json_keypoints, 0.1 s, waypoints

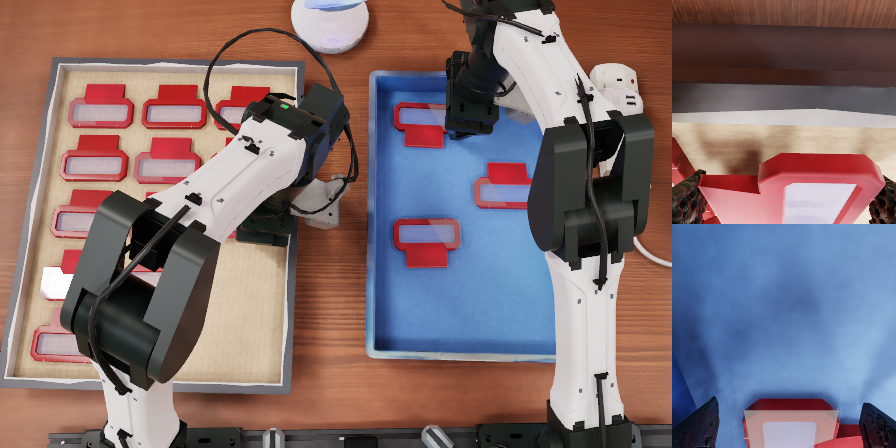R 476 -155 20, 0 13 -99, -100 8 1, 66. L 316 138 55, 2 35 -94, -100 4 0, 70. Camera 35 22 888, 30 0 -95, -1 -100 -1
{"right": {"points": [475.6, -170.8, 139.0, 518.4, -158.7, 19.6, 433.0, -151.7, 20.4]}, "left": {"points": [314.2, 96.0, 167.6, 271.5, 139.8, 55.0, 361.3, 136.5, 55.4]}}

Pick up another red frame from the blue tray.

{"right": {"points": [475.2, -167.9, 134.1, 517.3, -155.0, 14.4, 430.9, -149.0, 16.0]}, "left": {"points": [313.6, 95.1, 165.1, 276.3, 137.4, 52.7, 350.9, 135.2, 52.0]}}
